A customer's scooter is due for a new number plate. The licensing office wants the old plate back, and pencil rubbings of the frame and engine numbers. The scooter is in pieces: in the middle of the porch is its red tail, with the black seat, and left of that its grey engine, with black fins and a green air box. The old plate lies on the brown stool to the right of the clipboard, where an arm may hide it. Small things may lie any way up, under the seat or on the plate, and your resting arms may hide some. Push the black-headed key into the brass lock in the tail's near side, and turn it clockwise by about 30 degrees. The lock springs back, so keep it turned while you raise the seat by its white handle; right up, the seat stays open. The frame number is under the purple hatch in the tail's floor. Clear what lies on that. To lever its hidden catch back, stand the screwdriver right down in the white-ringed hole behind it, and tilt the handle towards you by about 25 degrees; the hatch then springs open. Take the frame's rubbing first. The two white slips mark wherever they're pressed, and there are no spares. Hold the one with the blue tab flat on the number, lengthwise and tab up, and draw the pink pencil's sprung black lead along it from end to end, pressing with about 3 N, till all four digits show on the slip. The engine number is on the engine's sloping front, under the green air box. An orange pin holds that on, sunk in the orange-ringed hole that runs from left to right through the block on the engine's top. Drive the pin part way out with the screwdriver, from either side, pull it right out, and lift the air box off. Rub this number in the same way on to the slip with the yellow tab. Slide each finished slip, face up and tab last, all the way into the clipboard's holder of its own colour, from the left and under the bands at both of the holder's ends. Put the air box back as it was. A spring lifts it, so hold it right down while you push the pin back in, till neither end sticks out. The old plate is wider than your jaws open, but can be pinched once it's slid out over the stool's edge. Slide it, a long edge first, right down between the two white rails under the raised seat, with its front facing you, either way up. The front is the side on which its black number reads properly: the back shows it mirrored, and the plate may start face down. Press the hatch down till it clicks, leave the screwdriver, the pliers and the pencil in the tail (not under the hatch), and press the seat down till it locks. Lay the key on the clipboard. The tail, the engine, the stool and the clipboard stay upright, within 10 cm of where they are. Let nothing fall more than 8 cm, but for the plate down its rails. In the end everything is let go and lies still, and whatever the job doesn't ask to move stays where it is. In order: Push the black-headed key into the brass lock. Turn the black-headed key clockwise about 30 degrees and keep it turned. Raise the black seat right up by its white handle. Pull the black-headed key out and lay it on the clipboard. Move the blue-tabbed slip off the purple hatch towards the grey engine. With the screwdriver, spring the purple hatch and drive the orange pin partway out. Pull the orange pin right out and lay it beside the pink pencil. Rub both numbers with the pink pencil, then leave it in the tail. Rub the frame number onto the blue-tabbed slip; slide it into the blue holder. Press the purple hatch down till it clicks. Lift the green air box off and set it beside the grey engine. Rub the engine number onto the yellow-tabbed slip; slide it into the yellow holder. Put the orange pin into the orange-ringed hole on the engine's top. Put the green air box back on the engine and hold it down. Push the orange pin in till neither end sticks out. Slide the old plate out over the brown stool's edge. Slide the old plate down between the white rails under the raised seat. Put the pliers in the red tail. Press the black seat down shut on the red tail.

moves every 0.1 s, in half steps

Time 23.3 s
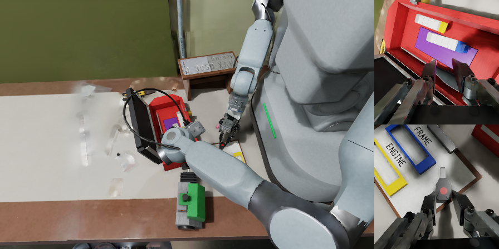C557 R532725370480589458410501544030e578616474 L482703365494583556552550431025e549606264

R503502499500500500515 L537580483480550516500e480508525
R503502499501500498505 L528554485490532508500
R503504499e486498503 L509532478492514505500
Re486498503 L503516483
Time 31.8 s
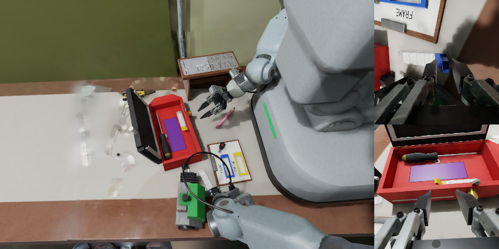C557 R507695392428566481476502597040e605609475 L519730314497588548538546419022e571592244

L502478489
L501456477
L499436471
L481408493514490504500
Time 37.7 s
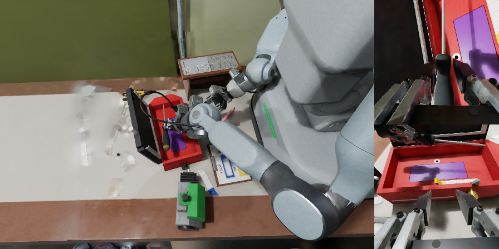C557 R507695392428566481476502597040e605609475 L468700375448576539583556501027e558618274

L497412512469560549490e473456450
L499422509467560548490e478458456
L500428507467556548490
L498436506467556548490
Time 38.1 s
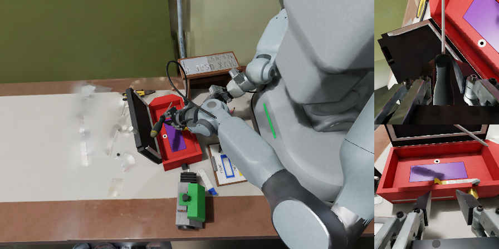C557 R507695392428566481476502597040e605609475 L466684375440566545548575455027e552608264

L500444507467558548490
L498452503467558548490
L498458503466556547490
L496466502466556550490
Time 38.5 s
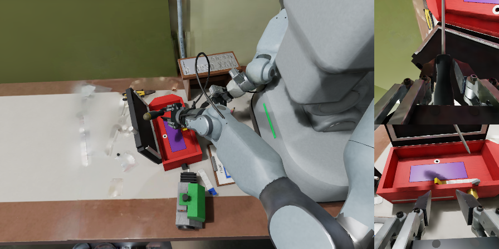C557 R507695392428566481476502597040e605609475 L465674377439556556495567426027e546597257

L496472502467556548490
L495486497466554547490
L492488497467554548490e481464488
L493498496465556549490e479468492
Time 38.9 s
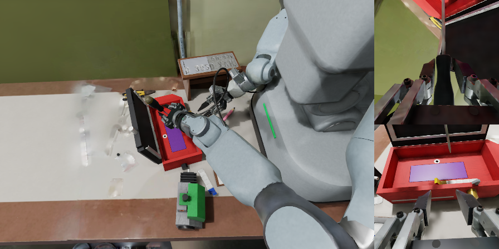C557 R507695392428566481476502597040e605609475 L465670379446550567443537427027e541589254

L493504493462558552490
L492516495468548544490
L492526495474538533490
L497538501487520518490
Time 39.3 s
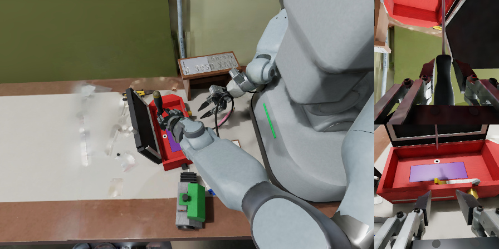C557 R507695392428566481476502597040e605609475 L464673379454551573416502446027e536584255

L493546496497504505490
L501536498
L501520498
L499504502
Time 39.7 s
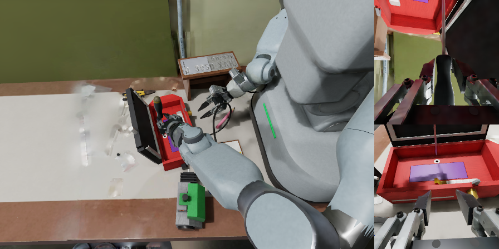C557 R507695392428566481476502597040e605609475 L463679378454551573416501447027e535586258

hold
hold
L501498503
L501498503
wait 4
L500502500
L500504500
L502512501499500497490
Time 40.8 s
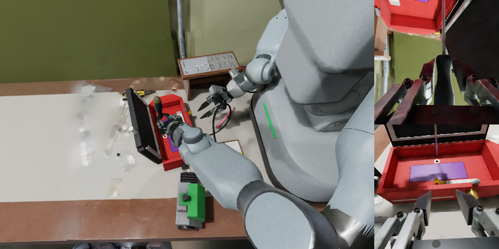C557 R507695392428566481476502597040e605609475 L463679379455551573415501447027e535587258

L502516501
L500516500
L499516497
L501512498
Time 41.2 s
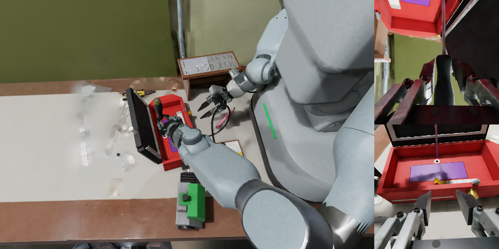C557 R507695392428566481476502597040e605609475 L463682379455551573415502447027e534588259

L501510498
L501504498
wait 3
L501504498
L502506497
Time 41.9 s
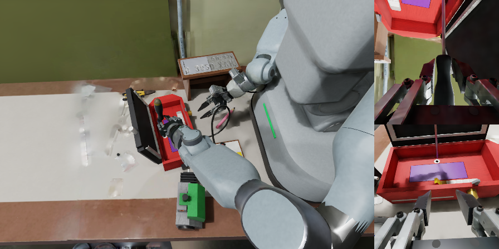C557 R507695392428566481476502597040e605609475 L464683379455551573415502447027e534589259

L502510497
L501510498
L500506500
hold
